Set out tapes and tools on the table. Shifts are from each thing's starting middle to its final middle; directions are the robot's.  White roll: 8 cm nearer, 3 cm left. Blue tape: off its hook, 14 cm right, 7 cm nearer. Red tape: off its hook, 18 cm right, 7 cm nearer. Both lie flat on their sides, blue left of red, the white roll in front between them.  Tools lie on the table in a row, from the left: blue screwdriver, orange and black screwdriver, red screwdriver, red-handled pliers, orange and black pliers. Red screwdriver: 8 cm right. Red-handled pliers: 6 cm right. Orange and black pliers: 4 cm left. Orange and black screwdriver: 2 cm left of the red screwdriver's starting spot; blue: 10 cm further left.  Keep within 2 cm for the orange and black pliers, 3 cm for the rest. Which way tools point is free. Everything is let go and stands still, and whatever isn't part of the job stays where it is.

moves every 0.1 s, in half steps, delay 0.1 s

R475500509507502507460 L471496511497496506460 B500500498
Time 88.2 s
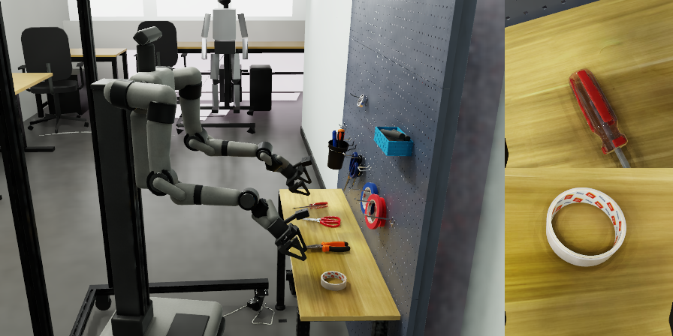C520 R539700607572565477488478403089e423647633 L555701745574567501485519403089e437647751

R451494516512506515460 L442492523492492515460
R450496518512506517461 L439496527492492515465
R447500512510508517482 L435502532494492515485
R441498513512508519500 L428500525492494517500
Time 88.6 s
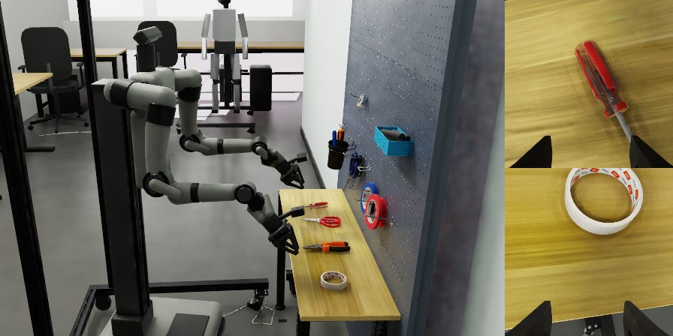C520 R528699613562576482488487402034e419649634 L543698748567574501489511401039e430649753

R447494512512506515500 L439498525494494515500
R447496512510508515500e483514526 L437498528494492515500
R445498512510508517500e485514530 L434496522492492515500
R452498520514506514500 L440496521492494515500
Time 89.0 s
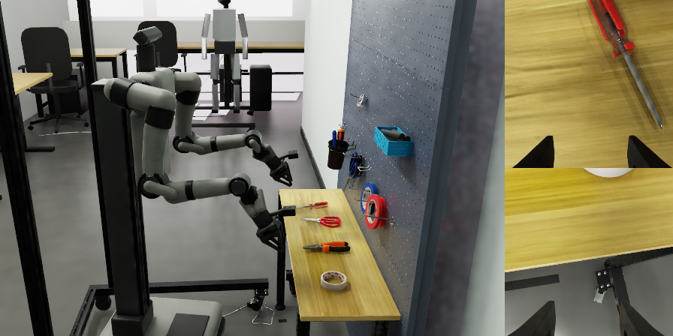C520 R519699615553583485485491402035e416651636 L532697753560580500493506400039e424651755

R473498511509504509500 L463500512495498511500
R477496507505504507500 L471498511497498506500
R475496509507504507500 L469496512495496507500
R477494507507504505500 L468500516497496508500
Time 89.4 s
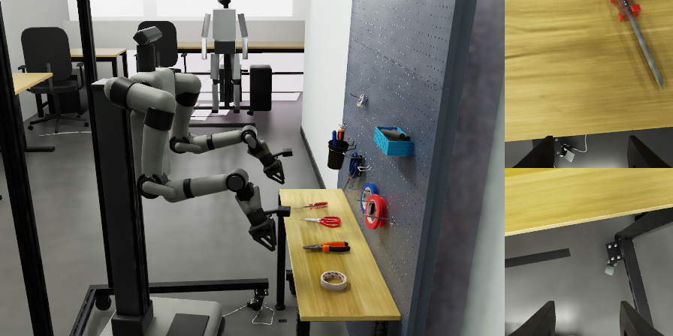C520 R513699618547588489484496401035e415652638 L525696755555584499495502400039e420651755

R478498503505504505500 L473500509497498506500
R482498504503504506500 L479498507
R484498502502504504500 L481498508498498504500
R486496502502502504500 L481500506497498506500
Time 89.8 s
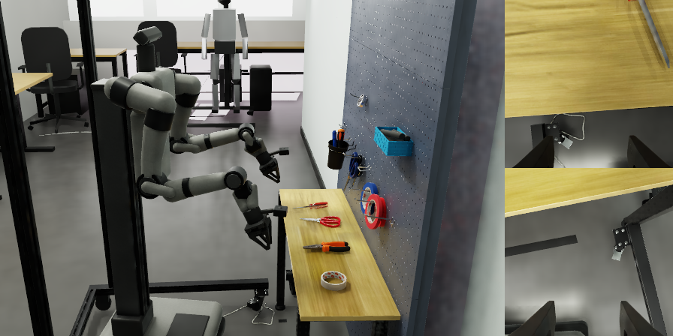C520 R510699620543590491482499402035e414652639 L521696757551586498496500400039e418652756

R484498500502502504500 L483498506
R486496500502504504500 L483496506498498502500
R490496497 L484500504
R496496498 L492500503
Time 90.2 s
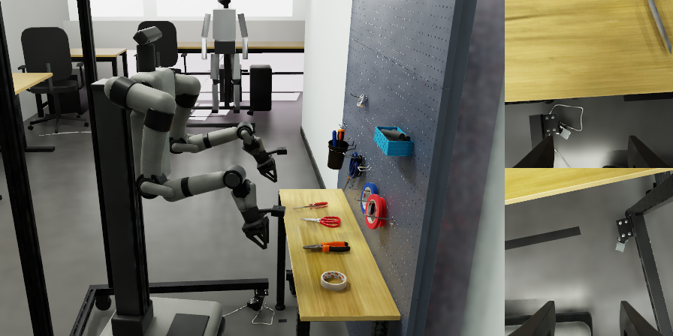C520 R508699620541591492482500402035e414653640 L519696758550586498497499400039e417652756

R498498496 L496500502
R498498496 L496500502
R498498496 L496500502
hold
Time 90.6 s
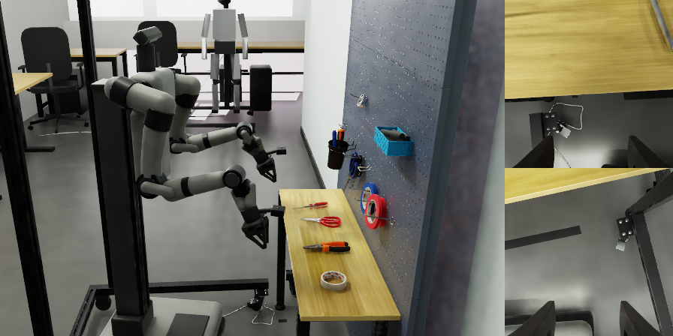C520 R507698620541591492481500402035e414653640 L518696758550586498497499400039e417652756

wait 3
B505499501
B510497502
B514496502
B517494502
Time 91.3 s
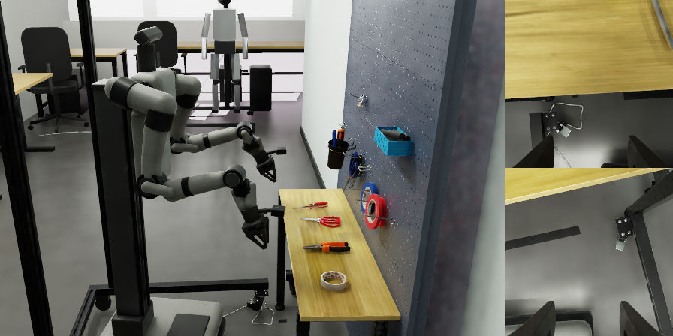C520 R509698619541591492481500402035e415653640 L519696757550587498497499400039e418652755

B518494502
B518493502
B518494502
B518494502
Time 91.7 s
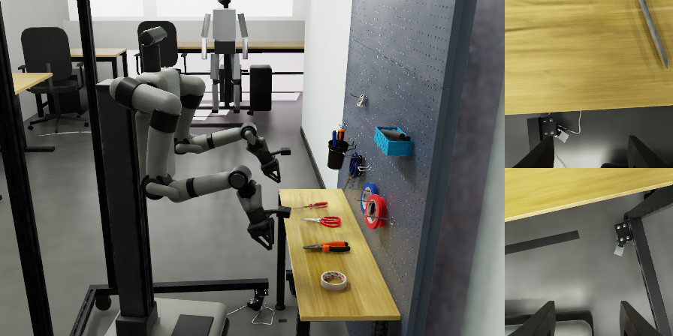C520 R513698617541591492481500402035e419653638 L524696755550587498497499400039e422652754

B518494502
B518493502
B517493503
B517493503
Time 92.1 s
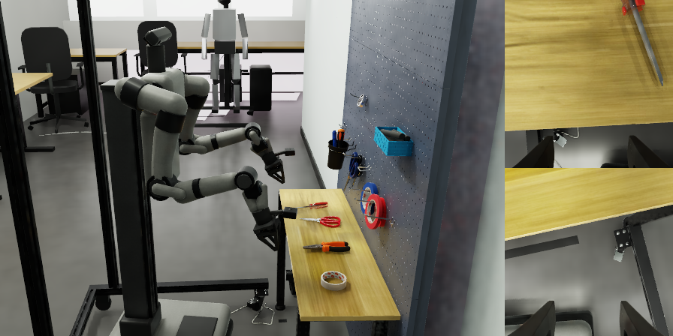C520 R519698616541591492481500402035e425653636 L529696754550587498498499400039e427652751

B517494503
B518494502
B518494502
B518494503
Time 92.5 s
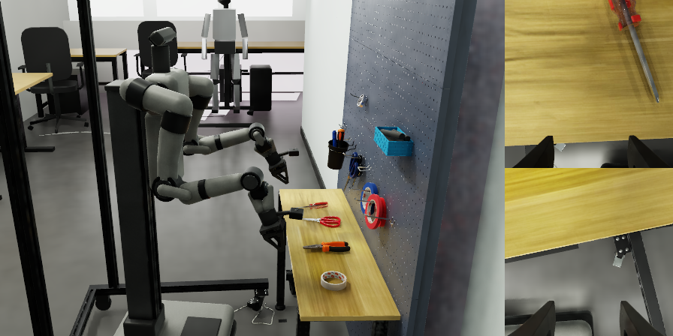C520 R523698615541591492482500402035e429653634 L532696753550587498498499400039e430652750

B518494503
B518494502
B518493502
B518493502
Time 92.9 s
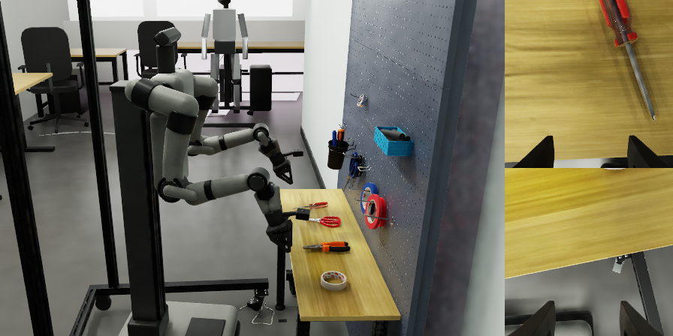C520 R528698613541591492482500402035e434653633 L536696752550587498499499400039e435652748

B518493503
B517494503
B517494503
B517494502
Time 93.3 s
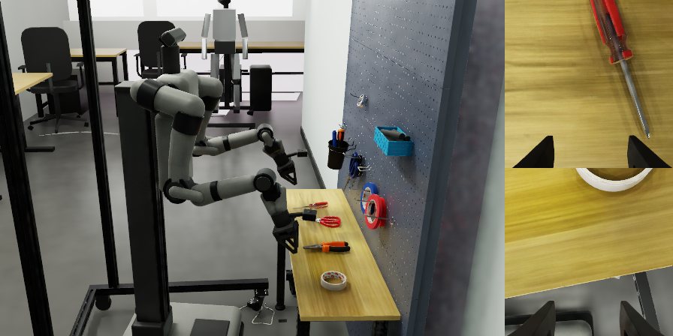C520 R533698612541591493483500401035e439653630 L541696750550587499499499400039e439652746

B518494502
B518493503
B518493503
B518493503
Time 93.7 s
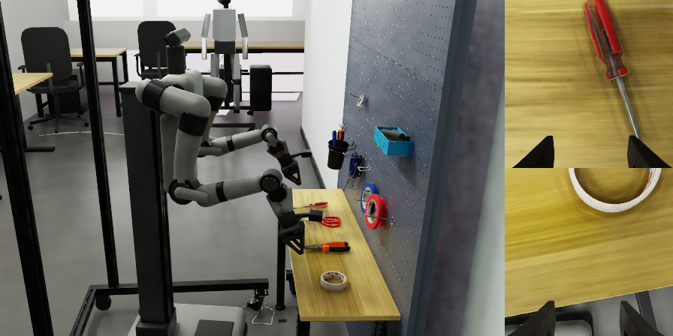C520 R538698611541591493483500401035e443653629 L545696749550587499500499400039e443652744

B518494502
B518494502
B518494502
B518494503
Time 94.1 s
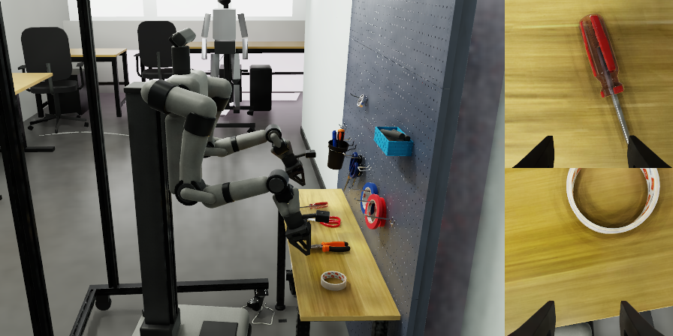C520 R542698609541591493484500401035e448653627 L549696748550587499500499400039e447652743

B517494503
B517494503
B517493502
B518493502
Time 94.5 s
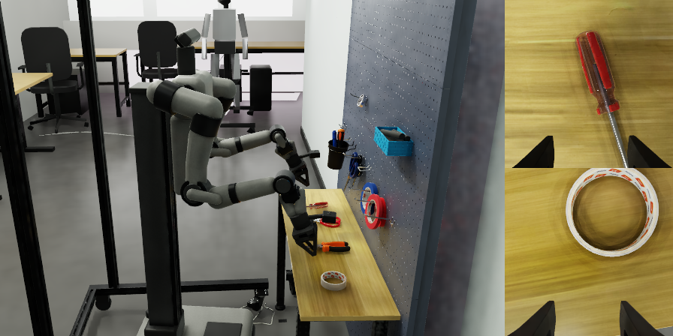C520 R547698608541591493484500401035e453653625 L553696747550587500501499400039e451652741

B518493502
B518494503
B513495502
B508497501
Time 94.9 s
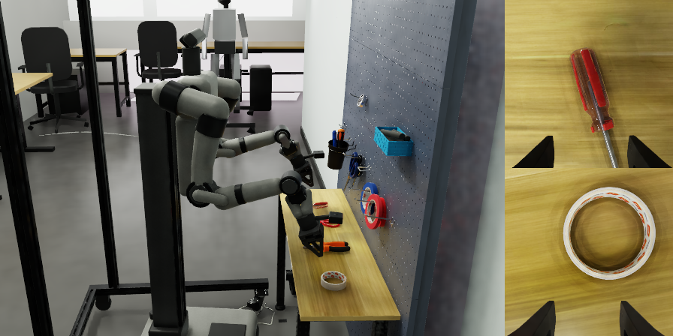C520 R552698607541591493485500401035e457653624 L557696746550587500501499400039e455652739

hold
hold
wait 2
R513524507
R525548516
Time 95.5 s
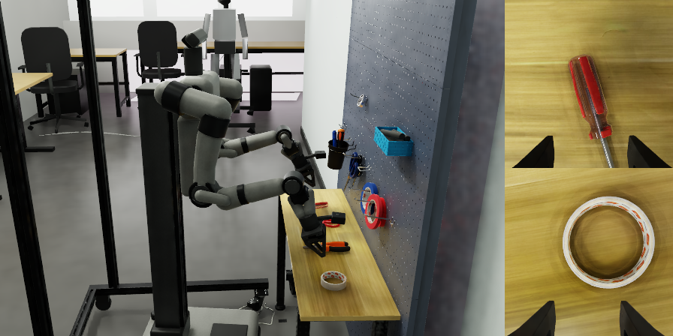C520 R554701608541591494485500401035e460653624 L558696745550587500501499400039e456652739

R530562520
R534556520500498500500
R534552505
R530550498
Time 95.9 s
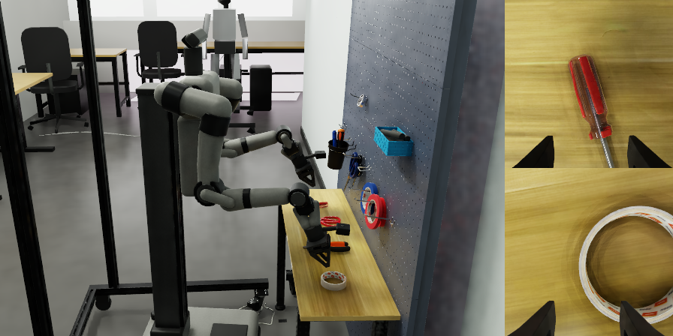C520 R559712610541591494485500401035e463652626 L558696745550587500501499400039e456652739

R524544496
R522534498
R516518501
R510504501500498498465
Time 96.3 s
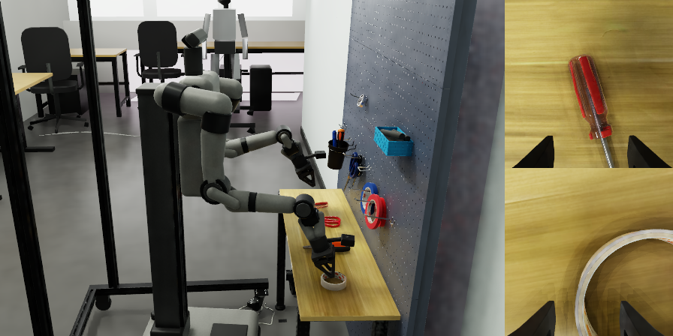C520 R562719610541591493485500401027e467651626 L558696745550587500501499400039e456652739

R506500502500498498465
R504500502502500500480
R502500502502500500494
R502502504502498500494
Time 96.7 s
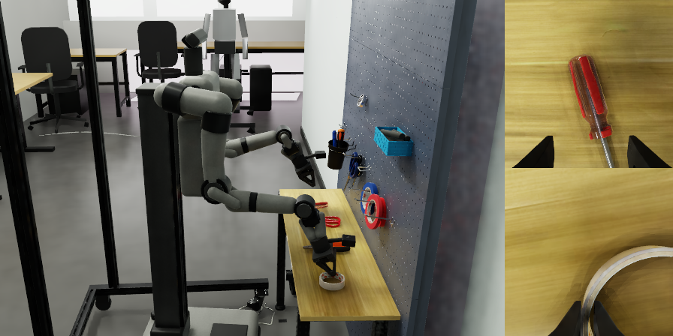C520 R563719610541591494485500401006e468651626 L558696745550587500501499400039e456652739

R502502500500498500494
R500476496
R502450498e496504506
R504458500e497502508
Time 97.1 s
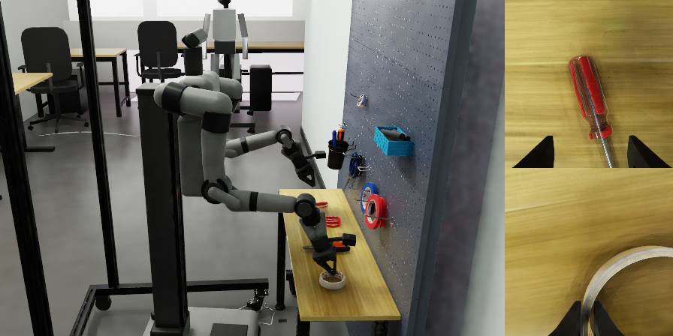C520 R564713610542590494486499401006e468651626 L558696745550587500501499400039e456652739

R498488502
R490506505
R490508505
R492506503
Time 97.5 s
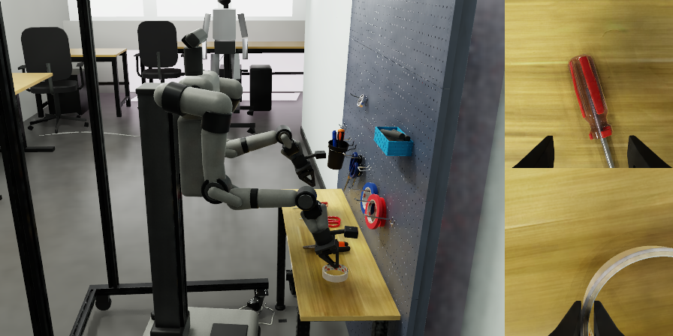C520 R564712610542590493486499401006e468651626 L558696745550587500501499400039e456652739

R494506502
R494504502
R496502500
hold
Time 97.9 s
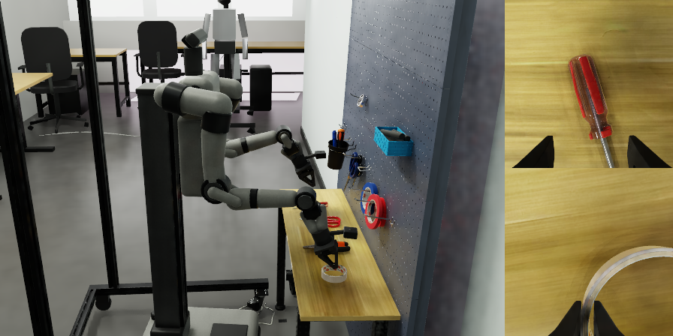C520 R563713610542591494486500401006e467651627 L558696745550587500501499400039e456652739

hold
hold
R484498507
R467498516
R455502521
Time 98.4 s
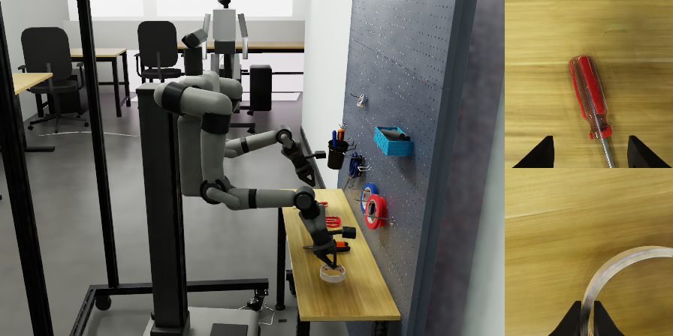C520 R560712612542590494486501401006e463652628 L558696745550587500501499400039e456652739

R452506524
R453502521
R455500519
R455506519
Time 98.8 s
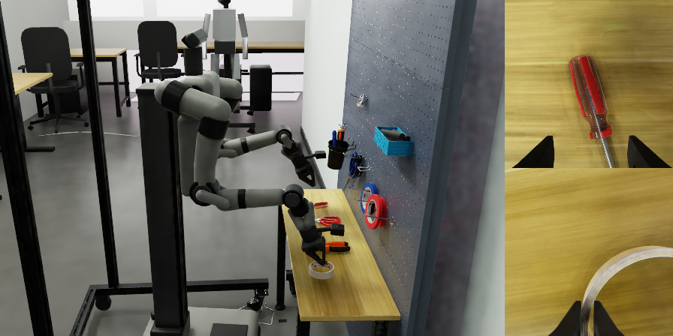C520 R551712616542590495486501401006e455655631 L558696745550587500501499400039e456652739

R459508517
R471508512
R480510507
R486512505e487502517
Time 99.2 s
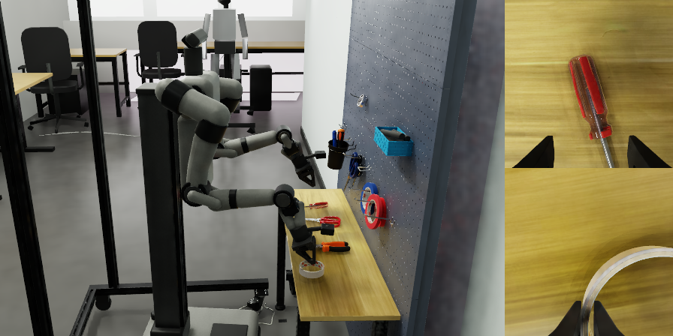C520 R546714619541591495486501401006e450656633 L558696745550587500501499400039e456652739

R486512505e487502517
R496506506
R504504506
R506506504
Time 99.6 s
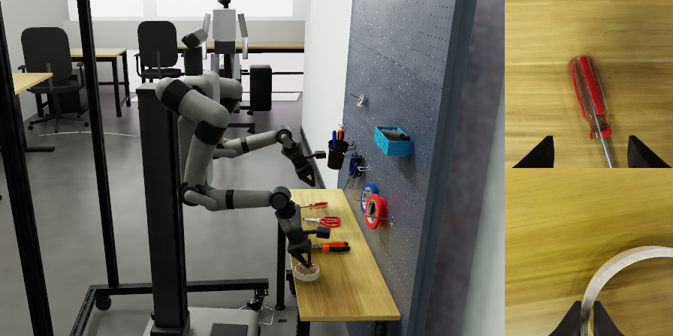C520 R544716618541591493485499401006e448656634 L558696745550587500501499400039e456652739

R504512504
R500518506
R498514504500500500520
R500506504500500500520
